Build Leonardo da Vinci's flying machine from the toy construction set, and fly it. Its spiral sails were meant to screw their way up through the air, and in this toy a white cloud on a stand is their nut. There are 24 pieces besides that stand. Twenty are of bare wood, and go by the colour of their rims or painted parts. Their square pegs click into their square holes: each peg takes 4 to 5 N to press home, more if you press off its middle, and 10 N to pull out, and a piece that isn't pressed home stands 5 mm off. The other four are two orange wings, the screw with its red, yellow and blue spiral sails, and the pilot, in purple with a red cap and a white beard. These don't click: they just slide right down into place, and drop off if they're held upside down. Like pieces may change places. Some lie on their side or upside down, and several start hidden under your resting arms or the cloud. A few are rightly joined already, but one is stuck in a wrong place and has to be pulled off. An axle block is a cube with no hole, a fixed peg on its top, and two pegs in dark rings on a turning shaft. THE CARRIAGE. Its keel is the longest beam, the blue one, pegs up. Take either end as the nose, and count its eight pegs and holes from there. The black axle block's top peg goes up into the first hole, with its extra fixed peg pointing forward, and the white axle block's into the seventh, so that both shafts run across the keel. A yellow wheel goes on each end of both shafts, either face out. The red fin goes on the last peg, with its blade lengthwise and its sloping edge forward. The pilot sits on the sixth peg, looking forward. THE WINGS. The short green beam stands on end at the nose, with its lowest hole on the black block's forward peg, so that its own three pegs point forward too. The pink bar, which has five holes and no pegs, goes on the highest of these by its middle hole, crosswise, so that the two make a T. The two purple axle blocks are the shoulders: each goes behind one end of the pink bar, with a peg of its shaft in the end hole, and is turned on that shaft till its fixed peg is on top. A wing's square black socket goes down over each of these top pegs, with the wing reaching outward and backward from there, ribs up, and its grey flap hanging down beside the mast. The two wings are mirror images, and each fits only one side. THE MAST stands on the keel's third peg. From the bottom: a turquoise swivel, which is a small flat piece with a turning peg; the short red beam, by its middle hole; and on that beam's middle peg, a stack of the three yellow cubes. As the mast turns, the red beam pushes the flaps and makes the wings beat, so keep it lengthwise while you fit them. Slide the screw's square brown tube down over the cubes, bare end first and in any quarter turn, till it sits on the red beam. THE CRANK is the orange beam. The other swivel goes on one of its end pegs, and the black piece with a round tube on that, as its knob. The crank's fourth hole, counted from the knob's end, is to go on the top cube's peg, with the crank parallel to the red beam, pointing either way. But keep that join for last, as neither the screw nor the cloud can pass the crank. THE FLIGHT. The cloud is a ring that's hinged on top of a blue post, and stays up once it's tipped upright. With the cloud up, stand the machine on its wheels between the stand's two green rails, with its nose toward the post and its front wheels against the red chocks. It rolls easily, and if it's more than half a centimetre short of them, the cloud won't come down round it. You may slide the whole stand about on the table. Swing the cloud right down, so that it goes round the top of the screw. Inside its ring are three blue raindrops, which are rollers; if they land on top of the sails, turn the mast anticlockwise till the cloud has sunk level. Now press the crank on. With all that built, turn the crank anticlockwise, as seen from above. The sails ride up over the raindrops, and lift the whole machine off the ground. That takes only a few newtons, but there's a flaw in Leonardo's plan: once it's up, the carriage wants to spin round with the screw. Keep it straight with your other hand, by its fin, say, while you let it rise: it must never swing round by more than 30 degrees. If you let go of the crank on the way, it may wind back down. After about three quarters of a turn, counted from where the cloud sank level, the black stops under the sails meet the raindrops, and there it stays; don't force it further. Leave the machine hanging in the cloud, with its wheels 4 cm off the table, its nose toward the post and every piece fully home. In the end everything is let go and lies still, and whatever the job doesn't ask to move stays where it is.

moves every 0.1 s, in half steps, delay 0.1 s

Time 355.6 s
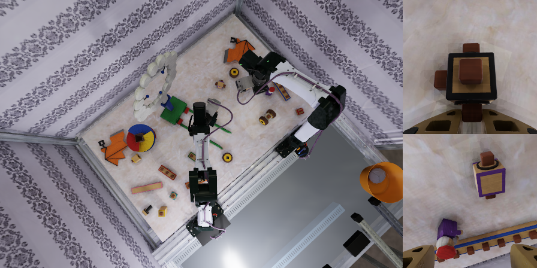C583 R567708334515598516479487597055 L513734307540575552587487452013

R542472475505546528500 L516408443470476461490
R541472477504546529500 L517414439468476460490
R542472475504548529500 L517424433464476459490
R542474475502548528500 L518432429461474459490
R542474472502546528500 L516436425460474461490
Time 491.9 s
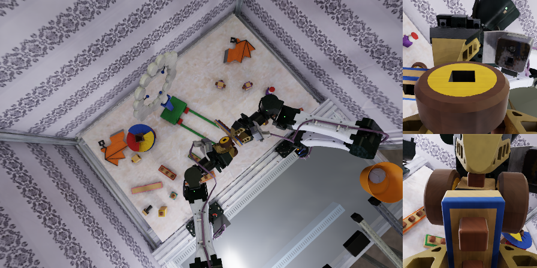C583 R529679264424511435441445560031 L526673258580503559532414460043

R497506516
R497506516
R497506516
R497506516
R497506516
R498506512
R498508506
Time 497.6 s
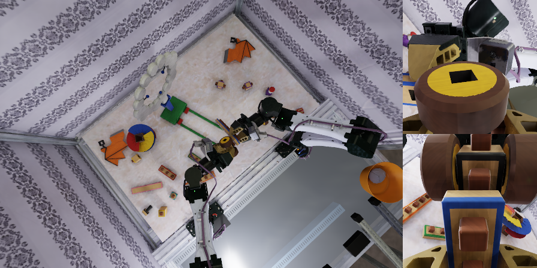C583 R530687265418511444447449568031 L527673258581503559532414460043

R508454491491528524490 L496500502
R503466500493520518490 L496500502
R500478506495514512490 L496500502
R503488500495508509490 L496500502
R507492495496504507490 L496500502
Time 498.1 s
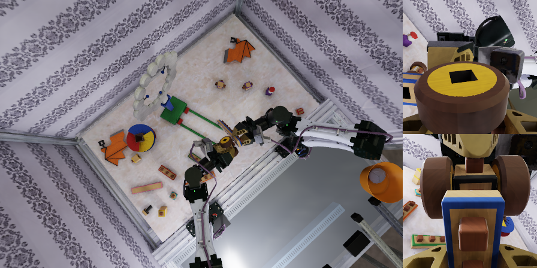C583 R530682265412503452458447573031 L527673258581503559532414460043

R508494491495502506490
R508496491496502505490
R508498491
R508498491
R508498491
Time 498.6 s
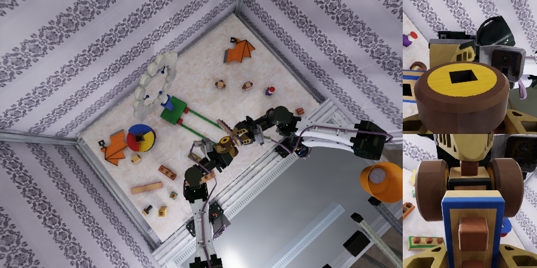C583 R530681265412502453459447574031 L527674258581503559532414460043

R508498491
R508498491
R508498491
R508498491
R508496491
R505492494
R504490498
R503494500
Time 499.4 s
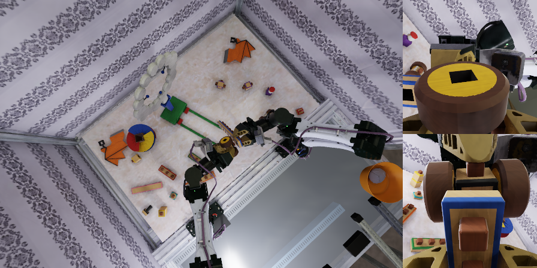C583 R530682264412501453460447575031 L527674258581503559532414460043

R503496500
hold
hold
hold
hold
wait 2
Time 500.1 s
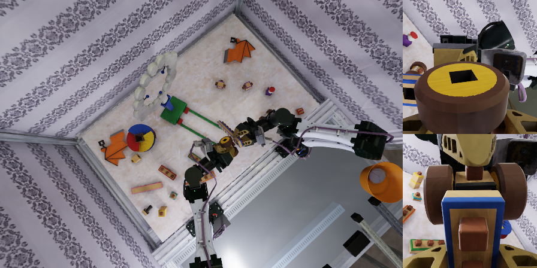C583 R531681264412500453460447575031 L527674258581503559532414460043

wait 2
R493498502
R486496504500502503490
R485496503
R484498500
R484500497
R484498497
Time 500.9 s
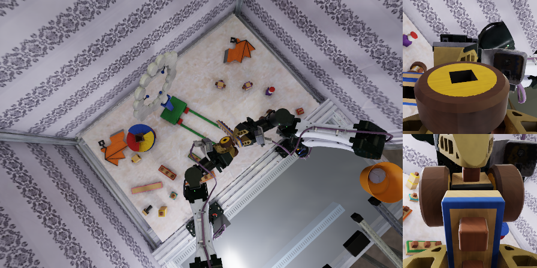C583 R530681264411499454462446575031 L527674258581503559532414460043

R483498496
R481498497
R481496497
R481494497
R483490501
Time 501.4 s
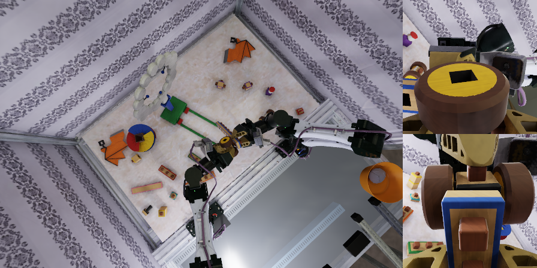C583 R529682263411499454462447575031 L526674258581503559532414460042

R482490503
R482490503
R483492504502498501490
R481492507
R479492509
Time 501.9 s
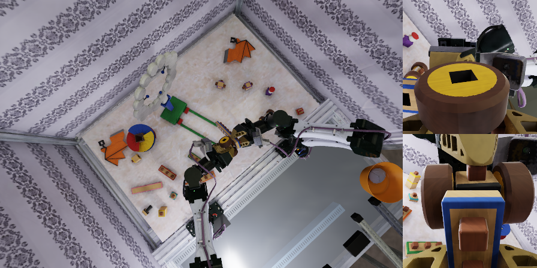C583 R528682263411499455462447576031 L526674258580503559532414460042

R480494512
R481494513 L504500498
R481494513 L505500497
R478494513 L505500497
R480492512 L505500497
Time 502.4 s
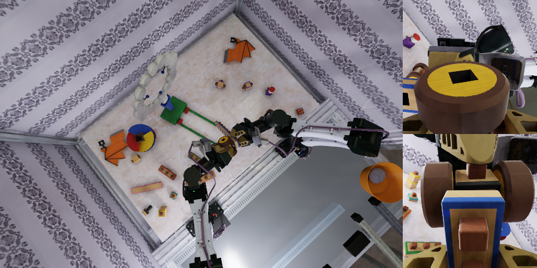C583 R527682264411499454462446575031 L525674258580503560533414461042

R481490510 L507498498
R484486510 L508500496
R484486510 L508500496
R484486507 L508500496
R484486507 L508498496
R484486507 L508500496
R484486510 L508498496
R484486510 L508498496
R484486510 L508500496
R484486510 L508498496
R484486510 L508500496
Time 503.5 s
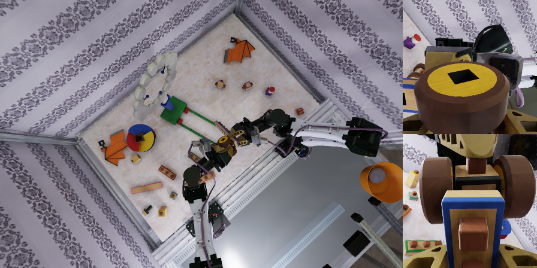C583 R527683264411500454461447575031 L525674258579503561533414461042

R485488508 L509498495
R486486507 L509498495
R486486507 L511498493
R493488512 L511500493
R497488516 L509498495
R499488517 L511498493
R503486515505490497490 L509498495
R507486514509480492490 L507498495
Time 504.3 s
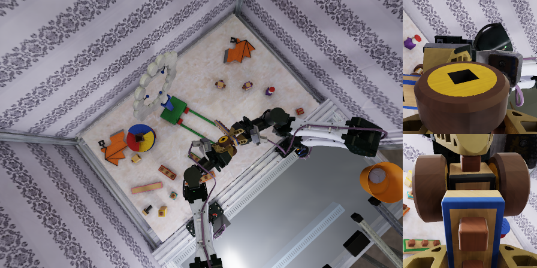C583 R527682266411500454461447575031 L525674259579503561533414461042

R511490509512476489490 L504498495
R513498497513466485490 L504498495
R515506489514460478490 L504500495
R513508487510466482490 L504500495
R515520489504476483490 L504498495
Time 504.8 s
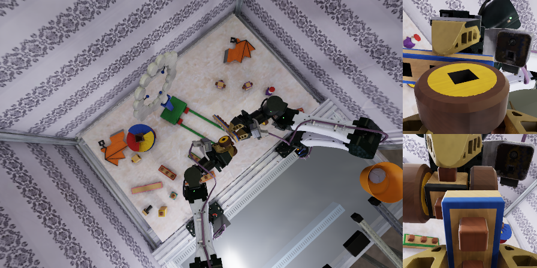C583 R526675269418507443451441564031 L525674258579503561533414461042

R516540487497484482490 L504498495
R512534492494488485490 L504500495
R508522496496492489490 L504500495
R507518498496492492490 L504500495
R507516498498494493490 L504498495
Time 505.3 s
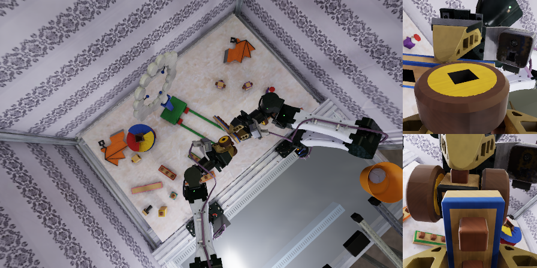C583 R527678268421511439445444562031 L525674258579503561533414461042

R507514498497494495490 L504500495
R506514500497494495490 L504500495
R506514500497494495490 L503498497
R506514500498494493490 L503500497
R506514500497494495490 L503498497
R507514498497494495490 L503500497
R506514500497494495490 L503498497
R506514500497494495490 L503500497
R507514498497494495490 L503500497
R506514500497494495490 L503500497
R506514500497494495490 L503498497
R507514498497494495490 L503498497
R506514500497494495490
R506514500497494495490
R506514500497494495490
R506514500497494495490
R506514500497494495490
R505512497497494495490
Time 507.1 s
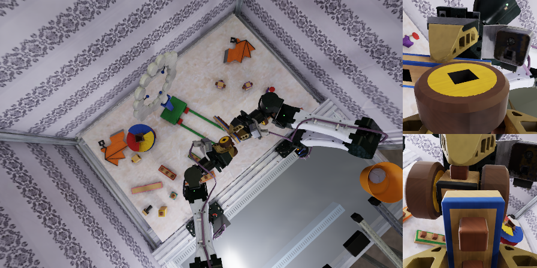C583 R527679268422511439444445562031 L526674258580503560532414460042

R508512494498492493490
R511514491498492493490
R509512492498494493490
R505506494498496496490
R503504497
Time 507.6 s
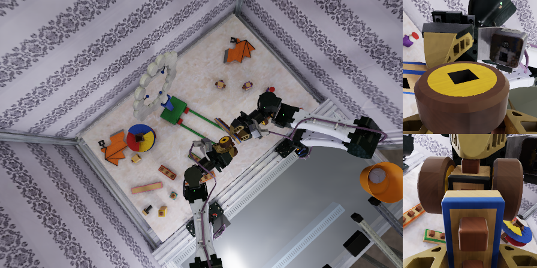C583 R529681267424512436440447560031 L526674258580503559532414460042

R499496502500500500490
R495492506502504501490
R495492506
R495492506
R495492506
R495492506
R495492506
R496494505
R497498503
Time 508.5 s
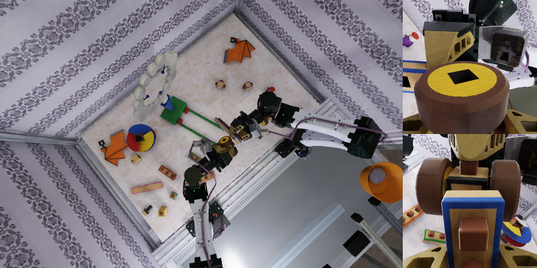C583 R528680267424512436441446560031 L526674258580503559532414460042

hold
hold
hold
R502498491
R506498484
R504498483
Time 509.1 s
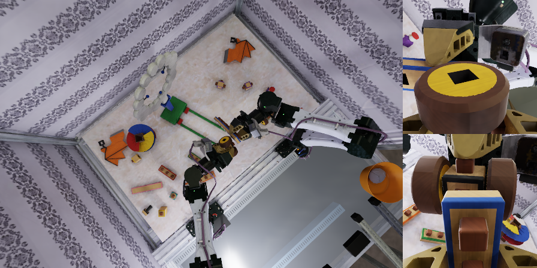C583 R528680268423513438442446561031 L526674258580503559532414460042

R502500486
R499502483
R494502482
R493498481
R490496484499496502490
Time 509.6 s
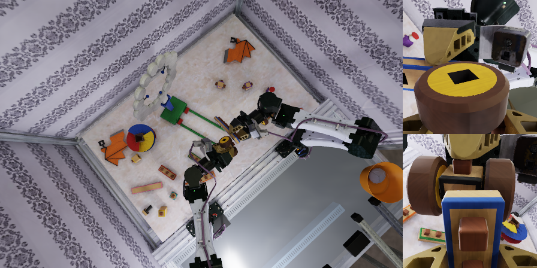C583 R527680267422513439443446561031 L526674258580503559532414460042

R489494485
R489494485
R492498485
R494502485
R496508483499498502490
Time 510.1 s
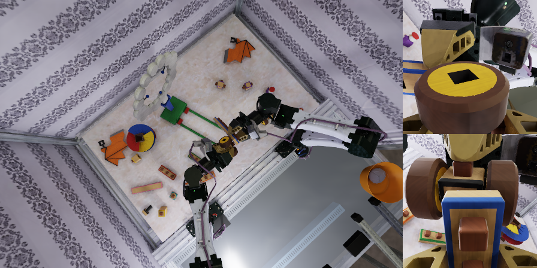C583 R526680267422513439442446561031 L526674258580503559532414460042

R496514483497498500490
R499516483
R499520483
R500524482
R500528482
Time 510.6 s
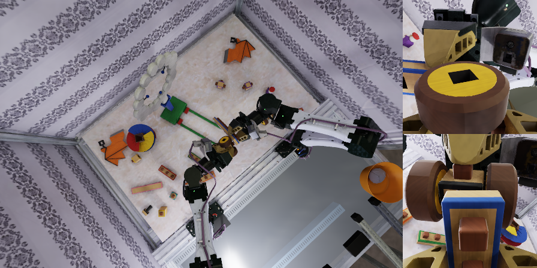C583 R526680267422512439443445561031 L526674258580503560532414460042

R501530480
R501532480497496495490
R502532478497496495490
R502532478495496493490
R504532477495494493490
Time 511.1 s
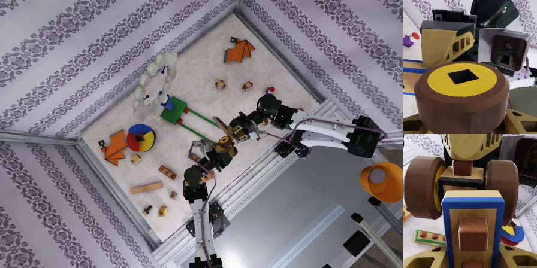C583 R526680267421511440445444562031 L526674258580503560532414460042

R504532477496494492490
R504532477496494492490
R504532477495494491490
R504532477495494491490
R504532477495494491490
R504532477495494491490
R508532481495494491490
R513532485495494491490
R522534490495494491490
R526534493495494491490
R531534494495494491490
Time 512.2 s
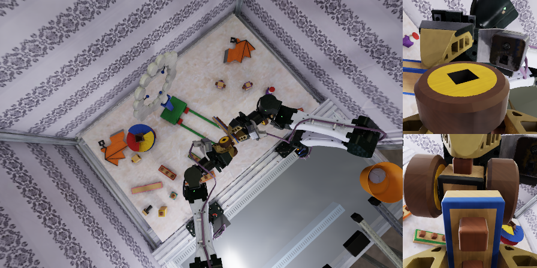C583 R526681267421511440445444562031 L526674258580503559532414460042

R523520485488492498490
R514508478484492507490 L496500502
R511496481480492515490 L496500502
R509488489479496516490 L496500502
R509488492484496513490 L496500502
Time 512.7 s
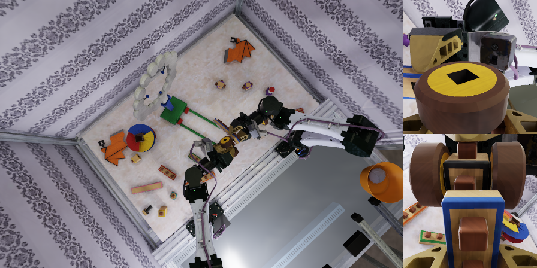C583 R527684267420505440446449567031 L527674258581503559532414460042

R510486488491494511490 L496500502
R512492486494494508490 L496500502
R512504486496494502490 L496500502
R510512488496494499490
R510516488495494496490
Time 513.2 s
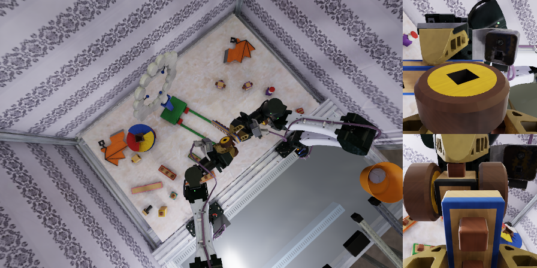C583 R527680267420499439449447568031 L527674258581503559532414460042

R510516488495494496490
R510516488495494496490
R510516488495496496490
R509518489497496497490
R509518489497496495490
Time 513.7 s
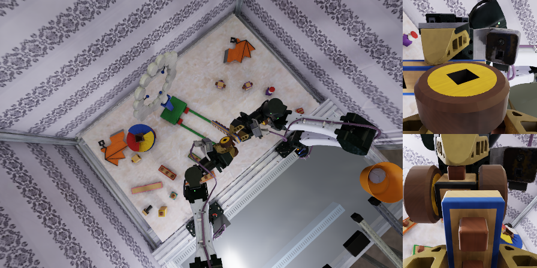C583 R527679267421498439449447568031 L527674258581503559532414460042

R509520489497496495490
R509520489497496495490
R509520489497496495490
R509520489497496495490
R509520489497496495490
R509520489497496495490
R508518491497496495490
R505510494
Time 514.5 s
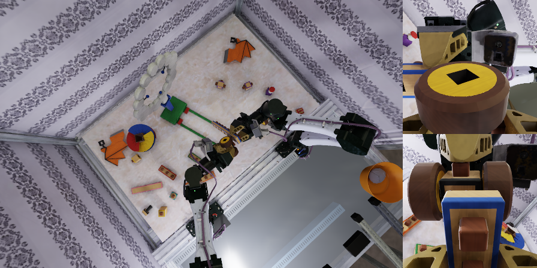C583 R528681267421499438448449568031 L527674258581503559532414460042

R503504497
R503502497
R503504497
R501502498
R501502498
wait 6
R500502497502504504490
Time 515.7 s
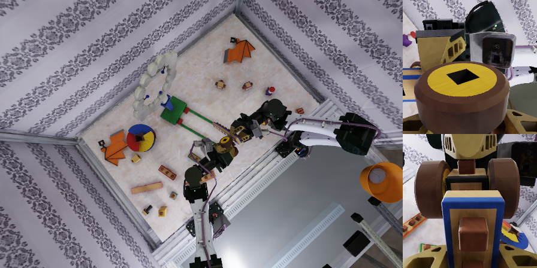C583 R528681266422499438447449568031 L527674258581503559532414460042

R497500497502508510490
R493498496502510510490
R488492495504508508490
R485486496504506508490
R486488498503506505490
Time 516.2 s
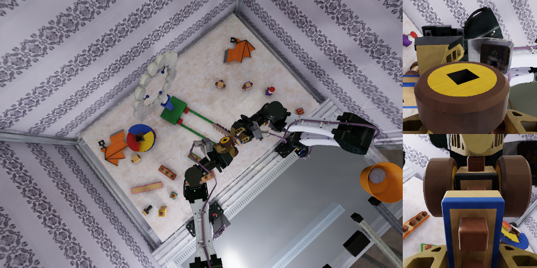C583 R529683265421498438448448568031 L527674258581503559532414460042

R486488498503506505490
R484488500503506505490
R484488500503506505490
R483488501503506505490
R483488501503506505490
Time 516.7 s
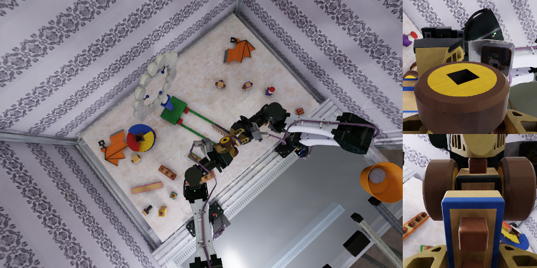C583 R528683264421498439448449568031 L527674258581503559532414460042

R485486503503506505490
R487484503505504507490
R487484503504504508490
R487484503505504507490
R489484504505504507490
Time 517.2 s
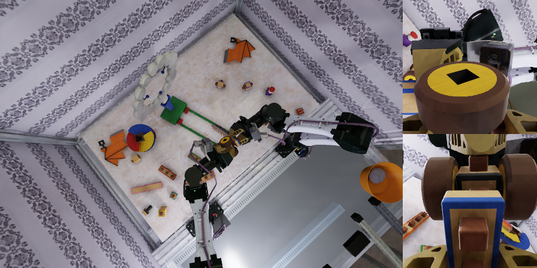C583 R528684264421498439448449569031 L527674258581503559532414460042

R490482502504504508490
R490482502504504508490
R489482504504504508490
R490484502503504505490
R490484502503504505490
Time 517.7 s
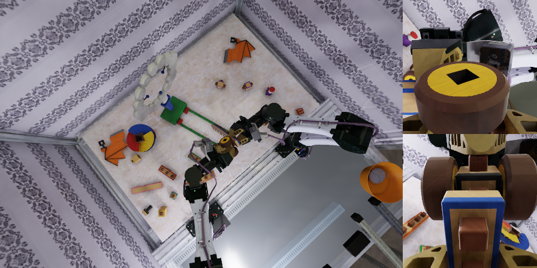C583 R528683264421498439449449569031 L527674258581503559532414460042

R490484502503504505490
R490484502503504505490
R490484502503504505490
R490484502503504505490
R490484502503504505490
R492484504503504505490
R493486502503502505490
R493486502
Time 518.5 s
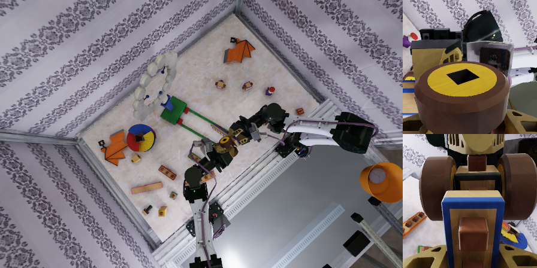C583 R527683264420497440449448569031 L526673258581502559532415459042

R493486502
R493486502
R493486502503502505490
R493486502
R494488500
R496488502
R496490502
R500490506
R505490507
R514490514
R523492519
R522488511506500505490
R520484498509500508490
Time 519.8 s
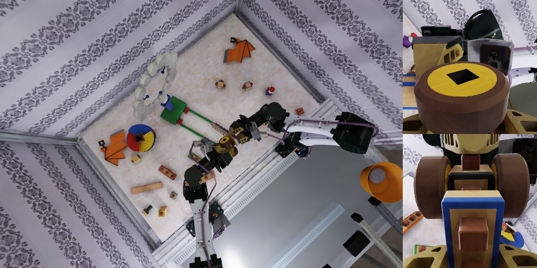C583 R527682266419497441451448570031 L526673258580503559532414460042

R517490489506496505490
R513500490
R505506494
R500508494
R498508493
R496506492
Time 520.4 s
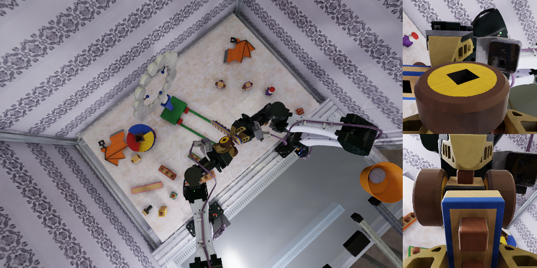C583 R528679265419496441453444568031 L526674258580503559532414460042

R494506495
R493506496
R491508495
R491510495
R491510498
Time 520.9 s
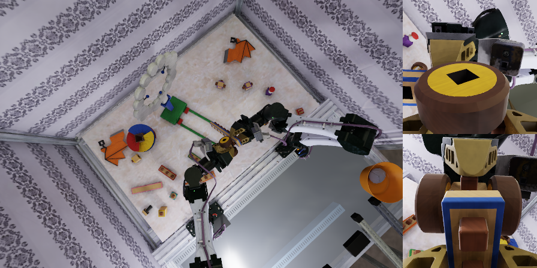C583 R527679264420495440453444568031 L526674258580503559532414460042

R492510501
R492508501
R493508502
R493508502
R493508502
R493508502
R493508502
R494508500
R496508499
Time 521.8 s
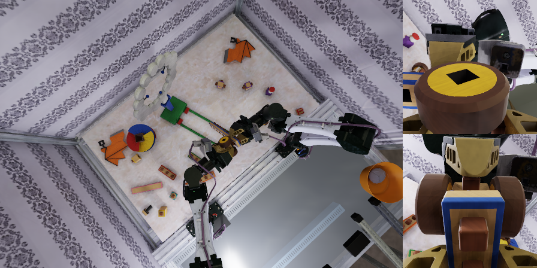C583 R527679264420496440453443567031 L526674258580503560533414460042

R498506499
R498506499 L504500498
R498506499 L504500498
R503506503 L503500497
R508506506 L504500498
R517508511 L504500498
R526508519 L504500498
R525508513 L504500498
R525510505497498495490
R521514491492494494490
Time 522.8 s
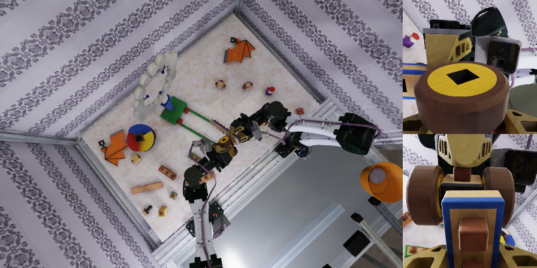C583 R527680267419496442454443568031 L526674258580503560533414460042

R520512488492494494490
R520512488494496495490
R516510490495496496490
R511508491495496496490
R507508488495496496490
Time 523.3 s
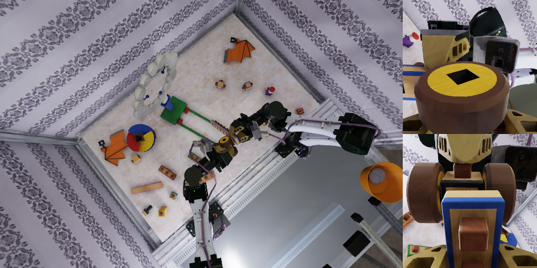C583 R527680266419497442453445569031 L526674258580503560532414460042

R506506490495496496490
R504506493497496497490
R502506494
R500506494
R498500493
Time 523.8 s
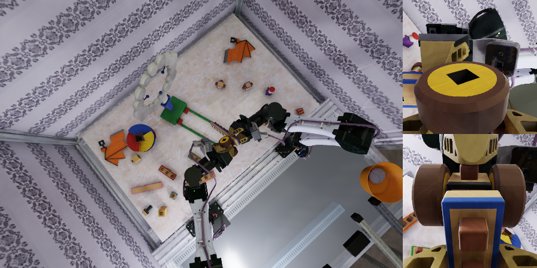C583 R526681265420497441451446569031 L526674258580503560532414460042

R500498494
R498498493
R497498495
R498498496
hold
R504498501
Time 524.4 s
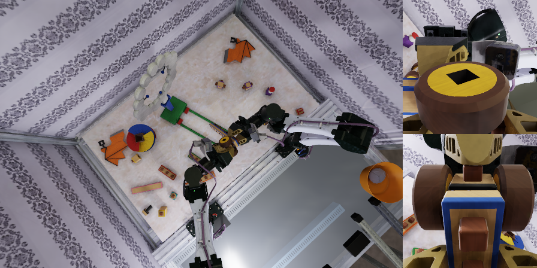C583 R526682264420497440451446568031 L526674258580503560532414460042

R504498501
R504498501
R504498501
R504498501
R504498501
R503496500
R503498500
R503498500
R503498500
R503498500
R503498500
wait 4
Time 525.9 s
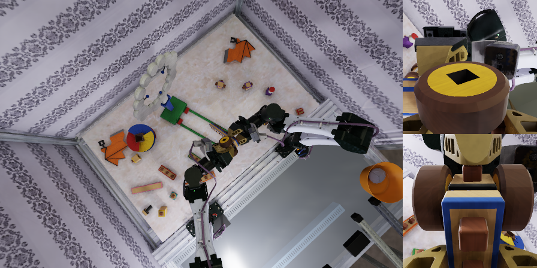C583 R526681264420497440451447569031 L526673258580502560533415460042

R498498496 L504502498498502499490
R494498492500500503490 L510502498498504499490
R489498488 L514504496498506499490
R486498486 L518504497497508500490
R484500484 L522506495496508499490
R483500483500498500490 L525508495496510499490
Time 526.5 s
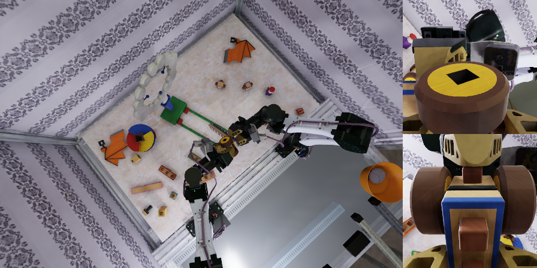C583 R525681263420496440451446569031 L526673258581502559532415458042

R484500484 L522506495496508499490
R484500484 L522506495496508499490
R488500490 L517506496496506499490
R492500491 L511506496497506500490
R494500495500498500490 L507504495497504500490
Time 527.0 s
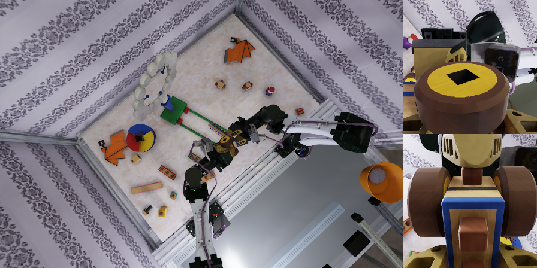C583 R525681263419496441452446569031 L526673258580502560533415459042

R497500497 L501504496497502500490
R497500500 L497504497
L497504497
L497504497
L497504497
L498504496
L500504497
L501502496
L501502496
L501502496
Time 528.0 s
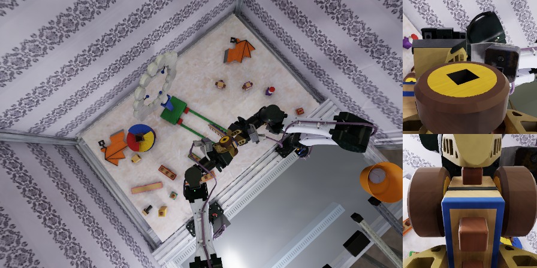C583 R524681263420496441452446569031 L526673258580502560533415459042

L501502496
L501502496
L501502496
L501502496
L504502495
L504502495
L503502497
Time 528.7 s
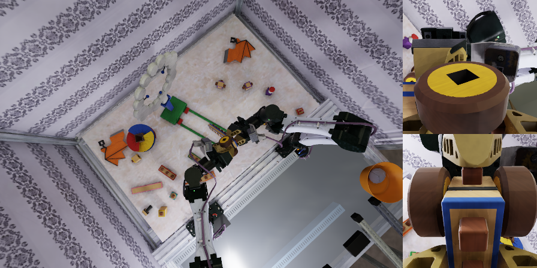C583 R524681263420496440451446569031 L526673258580502560533415459042

L503502497
L503500497
L503500497
L503502497
L503502497
L503502497
L503502497
L503502497
L503500497
L503502497
L503502497
